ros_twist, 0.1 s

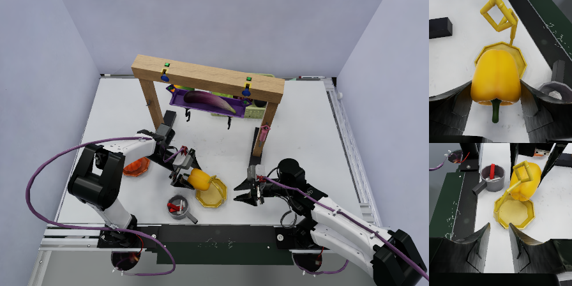R 120 -64 117, 3 97 -24, 100 -3 -2, 31. L 187 75 82, -35 -87 -34, -93 38 -2, 68. Camera -172 21 944, 51 -1 -86, 0 -100 1

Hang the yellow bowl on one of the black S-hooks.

right_twist: {linear: {x: 0.000, y: 0.000, z: 0.000}, angular: {x: 0.00, y: 0.00, z: 0.00}}
right_gripper: {position: 0.030}
left_twist: {linear: {x: -0.011, y: -0.023, z: -0.002}, angular: {x: 0.00, y: 0.00, z: 0.00}}
left_gripper: {position: 0.027}
